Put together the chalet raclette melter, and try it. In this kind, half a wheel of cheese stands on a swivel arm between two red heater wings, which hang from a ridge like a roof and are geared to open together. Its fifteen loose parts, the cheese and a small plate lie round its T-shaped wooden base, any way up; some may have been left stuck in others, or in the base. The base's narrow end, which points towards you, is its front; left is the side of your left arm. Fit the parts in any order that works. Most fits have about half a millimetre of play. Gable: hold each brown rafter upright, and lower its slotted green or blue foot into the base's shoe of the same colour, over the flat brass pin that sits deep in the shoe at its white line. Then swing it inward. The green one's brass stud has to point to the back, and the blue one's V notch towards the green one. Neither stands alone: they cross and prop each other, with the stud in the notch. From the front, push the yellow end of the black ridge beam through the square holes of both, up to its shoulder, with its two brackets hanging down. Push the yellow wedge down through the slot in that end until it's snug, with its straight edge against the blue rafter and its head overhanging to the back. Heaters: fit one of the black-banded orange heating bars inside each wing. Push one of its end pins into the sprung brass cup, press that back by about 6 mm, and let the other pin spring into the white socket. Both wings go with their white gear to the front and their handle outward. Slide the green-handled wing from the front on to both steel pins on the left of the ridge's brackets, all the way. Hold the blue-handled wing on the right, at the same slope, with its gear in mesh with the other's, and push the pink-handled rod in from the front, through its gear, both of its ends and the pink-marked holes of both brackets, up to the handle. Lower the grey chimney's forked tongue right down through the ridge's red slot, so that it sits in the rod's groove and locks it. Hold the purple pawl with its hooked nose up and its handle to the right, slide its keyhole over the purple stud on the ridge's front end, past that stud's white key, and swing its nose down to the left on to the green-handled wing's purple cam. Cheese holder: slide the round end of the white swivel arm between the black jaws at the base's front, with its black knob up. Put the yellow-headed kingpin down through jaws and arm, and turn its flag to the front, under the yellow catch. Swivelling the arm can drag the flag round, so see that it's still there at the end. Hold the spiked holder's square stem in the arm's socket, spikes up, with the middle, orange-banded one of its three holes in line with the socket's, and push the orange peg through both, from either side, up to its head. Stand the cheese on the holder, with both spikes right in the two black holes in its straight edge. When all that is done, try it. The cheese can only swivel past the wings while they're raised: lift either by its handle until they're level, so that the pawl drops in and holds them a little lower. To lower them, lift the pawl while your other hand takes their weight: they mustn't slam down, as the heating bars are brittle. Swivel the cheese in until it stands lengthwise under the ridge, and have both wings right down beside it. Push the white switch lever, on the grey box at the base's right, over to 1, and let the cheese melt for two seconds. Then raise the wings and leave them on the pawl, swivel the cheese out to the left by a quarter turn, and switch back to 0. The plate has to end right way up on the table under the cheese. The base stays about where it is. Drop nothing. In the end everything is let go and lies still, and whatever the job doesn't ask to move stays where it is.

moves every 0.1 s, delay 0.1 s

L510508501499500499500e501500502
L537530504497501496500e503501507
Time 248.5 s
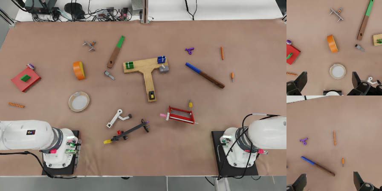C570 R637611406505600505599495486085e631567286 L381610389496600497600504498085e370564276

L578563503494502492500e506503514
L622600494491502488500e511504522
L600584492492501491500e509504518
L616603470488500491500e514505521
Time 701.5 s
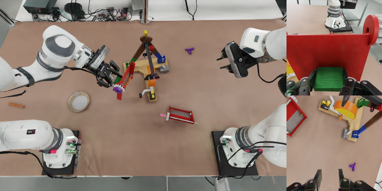C570 R582641343480592535460460582032e684589239 L466664327573559465469483406051e379565254

R548495525493503492500 L496525512509482511490
R539495522495503492500 L494520509507485509490
R526495517497503493500 L497525512508483510490
R515496512499503493500 L500530517510479513490
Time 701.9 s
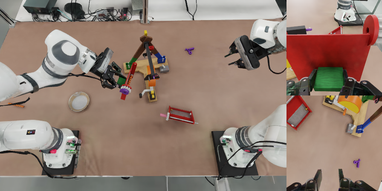C570 R591641347481594528458466584032e685589239 L468669330571566476480486403051e381566251

R511497510500504493500 L506537521511477515490
R510497509500504493500 L510540521511478515490
R510497509500504493500 L506533517508482511490
R510497509500504493500 L508532520506484509490
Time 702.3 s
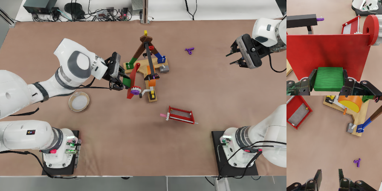C570 R592641347481594528458467584032e685589240 L474678333564577495499494400051e383566249

R510497509500504493500 L511531525505485508490
R510497509500504493500 L515532530505485507490
R508497510500504494500 L516532531504486507490
R506498509501503495500 L510526527503490505490
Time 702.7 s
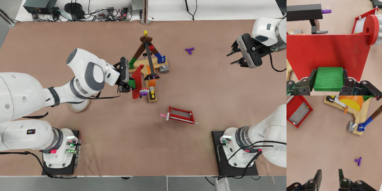C570 R593640347484595527458468585032e684588240 L480686336556582507511501401051e385566258

R504499507501502496500 L506521529501493503490
R504500504501502498500 L502518529501494502490
R504500502 L499516529502495502490
R504500502 L497512523502495501490
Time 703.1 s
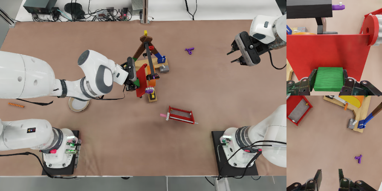C570 R594640349487595527458470586032e682586241 L484691341553584510516502401051e385566276

R504500501 L496510520502496501490
R503500501 L494508519503497501490
R503500501 L494507518504497501490
R503500501 L495506517504497501490
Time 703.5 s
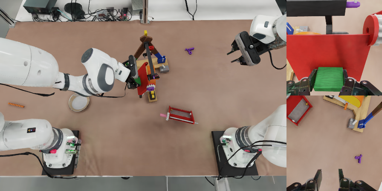C570 R594640349487595527458470586032e682586241 L486694345553584510518501402051e384568286

R503500501 L496507515503498501490
R503500501 L496507515503498502490
R503500501 L495505514503498501490
R503500501 L495504512504497501490
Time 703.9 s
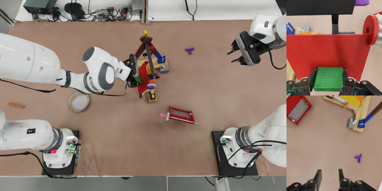C570 R594640349487595527458470586032e682586240 L486695348553584510518501402051e383569290

L495503509504497501490
L495502508504498501490
L494502507504498501490
L494502507503498501490
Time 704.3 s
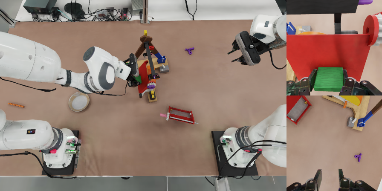C570 R595640350488595528459469586032e682586240 L486695349553584511518501402051e384569291

L494502507503498501490
L494502507503498501490
L494502507503498501490
L494502507503498501490
L494502506503498501490
L495503504502498501490
L496503501
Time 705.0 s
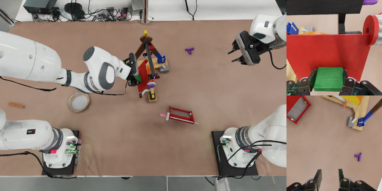C570 R595640350488595528459469586032e682586240 L486695350553584513519503402051e384570291

L496502500
L496502499
L496502499
L496502499
L496502499
L496502499
L496502499
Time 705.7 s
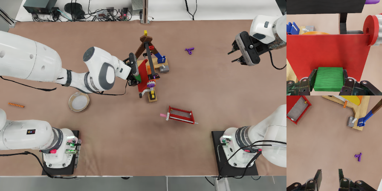C570 R595640350488595528459469586032e682586240 L486695351553584513520503402051e384570292

L496502499
L497501499
L498500499
hold
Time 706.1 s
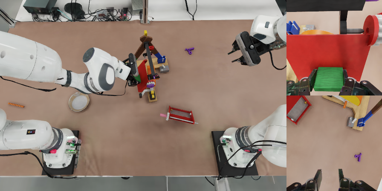C570 R595640349488595528459469586032e682586240 L485696351552584514520503402051e384570292

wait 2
L499499502
L499498504
L499498504
L499498503
L500498502
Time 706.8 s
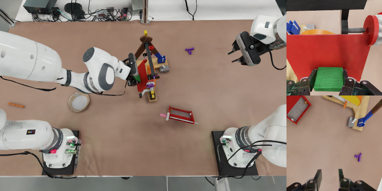C570 R595640349488595528459469586032e682586240 L485696351552584514520504402051e384570292

L500498501
L500498501
L500498501
L500498501
L500498501
L500498501
L500498501
L500498501
L500498501
L500497501499501500490
L500497501
L500497500
L500497500
L500498500
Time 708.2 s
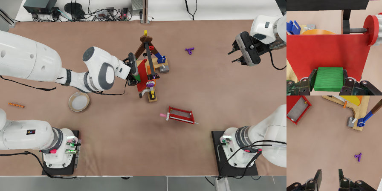C570 R595640349488595528459469586032e682586240 L485696352552584514520503402051e384570292

L500498500
L500498500
L500498499
L500498499
L500498499
L500498500
L500498500
L499498500
L499498500
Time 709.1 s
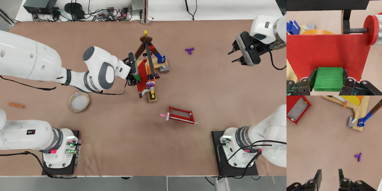C570 R595640349488595528459469586032e682586240 L485696352552584513520503402051e384570292

L499498500
L499498500
L499498500
L499498500
L499498500
L499498500
hold
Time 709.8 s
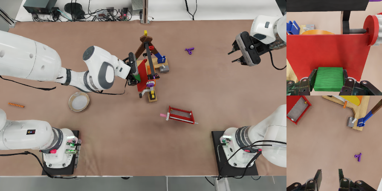C570 R595640349488595528459469586032e682586240 L485696351552585513520503402051e384570291

hold
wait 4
L498500499
L499500499
hold
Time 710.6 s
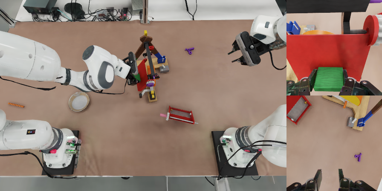C570 R595640349488595528459469586032e682586240 L485695352552585513520503402051e384569291

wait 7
L498500501
L498500502
L497500504
L498501505
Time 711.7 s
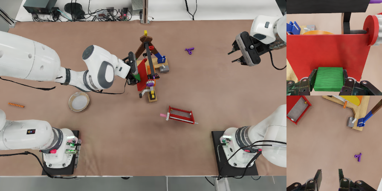C570 R595640349487595528459469586032e682586240 L485695352552585513519503402050e383569291

L498501505
L499501506
L499501505
L500501505
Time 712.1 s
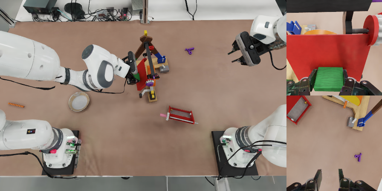C570 R595640349488595528459469586032e682586240 L484695353552585513519503402050e383569291

L500500504
L500500504
L500500504
L500500504
L500500504
L500500504
L501500504
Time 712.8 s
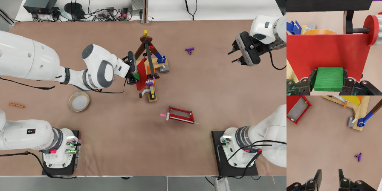C570 R595640349488595528459469586032e682586240 L484695353552585513519503402050e383569291

L501500503
L502500502
L500500500
hold
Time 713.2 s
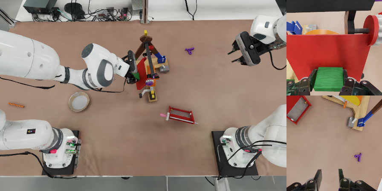C570 R595640349488595528459469586032e682586240 L484695354552585513519503402050e383569291

hold
hold
L500501501
L501501501499500500490
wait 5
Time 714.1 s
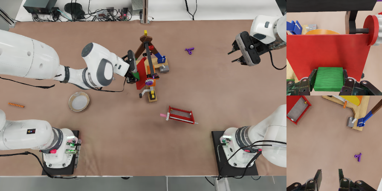C570 R595640349488595528459469586032e682586240 L483695354552585512519503402050e383569291

L502501499
L502501498
L502501498
L502501498
L502501498
L502501498
L502501498
L502501498
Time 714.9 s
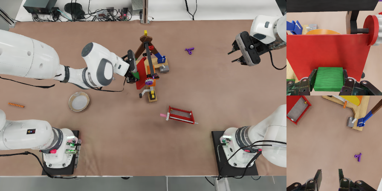C570 R595640349488595528459469586032e682586240 L483695354551585512519503402050e383569291

L501501498
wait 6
L500501501
L500501502
L500501504
L500501506
L499501509
L499501511
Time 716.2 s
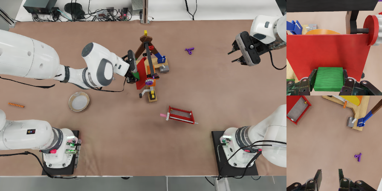C570 R595640349488595528459469586032e682586240 L483695354551585512519503402050e383569291

L500501509
L501501510
L500501511
L500501512
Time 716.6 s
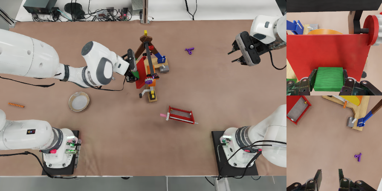C570 R595640349488595528459469586032e682586240 L483695356551585512519503402050e383570291

L500501513
L500501513
L500501514
L501502511
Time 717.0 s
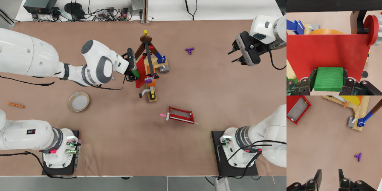C570 R595640349488595528459469586032e682586240 L482695357551585512519503402051e383570292

L501502509
L501502507
L500500500
hold
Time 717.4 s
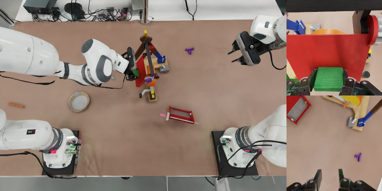C570 R595640349488595528459469586032e682586240 L482695358551585512519503402051e383570293

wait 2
L501500501
L503500502500501498490
L503501502
L503503503
L501503503
L500503504
L499502504
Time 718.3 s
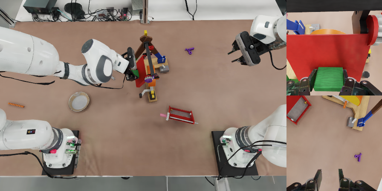C570 R595640349488595528459469586032e682586240 L483695358551585512518503402051e383570293

L498501505
L499500505
L499498505
L501499505
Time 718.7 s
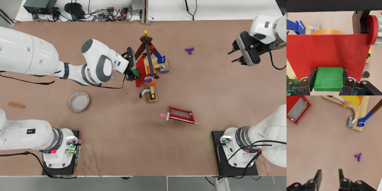C570 R595640349488595528459469586032e682586240 L482695358552585512518502402051e382570293

L502500505
L502501505
L502502505
L502502505
L501501505
L501501505
L501501505
L501501505
L501501505
L501501505
L501501504
L501501502
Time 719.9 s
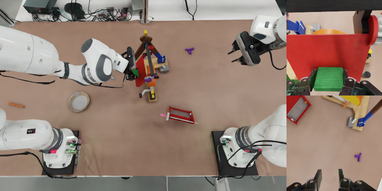C570 R595640349488595528459469586032e682586240 L482695359552585512518502402051e382570294

hold
hold
hold
L501501501500500498490
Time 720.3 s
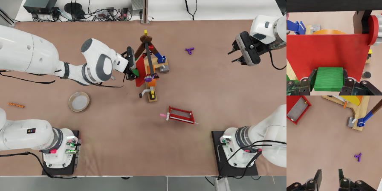C570 R595640349488595528459469586032e682586240 L482695359553584511518502402050e382571295

L502502501501500496490
L504503501501500494490
L505504501501500492490
L505505502501500492490
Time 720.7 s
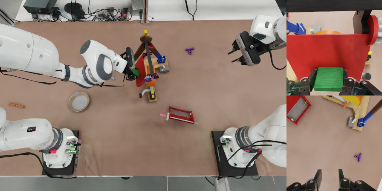C570 R595640349488595528459469586032e682586240 L483695359556582512518502402050e380572298

L506505502501500491490
L505504502501500493490
L503502501500500496490
L502501501
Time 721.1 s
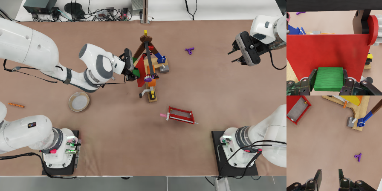C570 R595640349488595528459469586032e682586240 L484696359562577513518502402050e374576308

hold
hold
hold
L499500500501500501522
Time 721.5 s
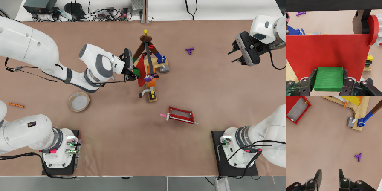C570 R595640349488595528459469586032e682586240 L485697360564576512518501402050e372578311

L499500500501500501522
L499500500501500501522
L499500499501500501516
L499501498
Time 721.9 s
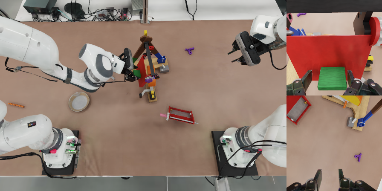C570 R595640349488595528459469586032e682586240 L485696360564576513518501402071e372578310

L499502497
L499502496
L499502496
L499502496
L499502496
L499502496
L499502496
L492493495
L485484494499501500500
L474473493
L464466491
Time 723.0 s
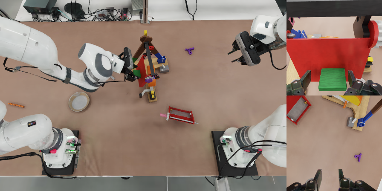C570 R595640349488595528459469586032e682586240 L485693360565575513518501402072e370577309

L466477492500500503500
L472493492500500506500
L488494494499499506460
L504483498497497503460
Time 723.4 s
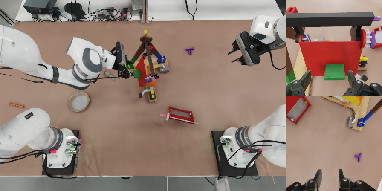C570 R595640349488595528459469586032e682586240 L478684360566574512517501402072e365570298

L518462503495494501460
L527449507494492500477
L535443507493491501493
L538444506492490502500
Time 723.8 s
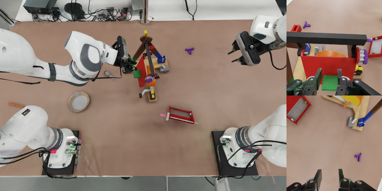C570 R595640349488595528459469586032e682586240 L485671359568572512522496402031e366567289

L543448501490490503500
L546451497489489504500
L544462494489490505500
L540472493490490507500
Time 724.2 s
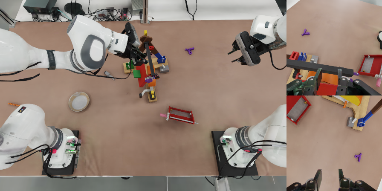C570 R595640349488595528459469586032e682586240 L498653356569572511530485406032e370565283

L537479493491490508500
L527487498494492507500
L527492496494491508500
L528497492493490510500
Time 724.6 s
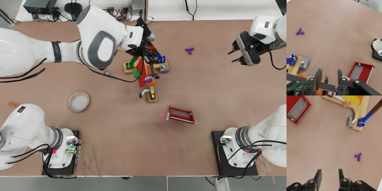C570 R595640349488595528459469586032e682586240 L510646350566575508537477410032e376565279

L533497487491489511500
L528497492494491509500
L529504490494490510500
L529510487494489512500
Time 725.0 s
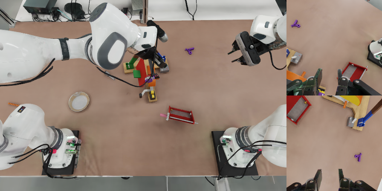C570 R595640349488595528459469586032e682586240 L518645343560580505546471416032e384566276

L529513483493488513500
L529519482493487514500
L528524482494486514500
L525526485495486514500
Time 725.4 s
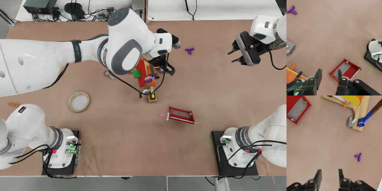C570 R595640349488595528459469586032e682586240 L525650334552586501556467424032e394568271

L522530486495486514500
L520532486495486514500
L518533486495485514500
L516534486495485513500
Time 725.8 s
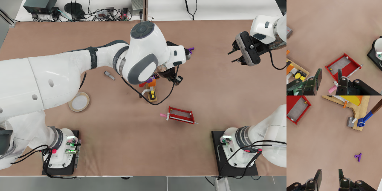C570 R595640349488595528459469586032e682586240 L530660326540592501569471434032e405572266

L515536486496485513500
L514537486496485513500
L511526493498488509500
L510526494498488509500
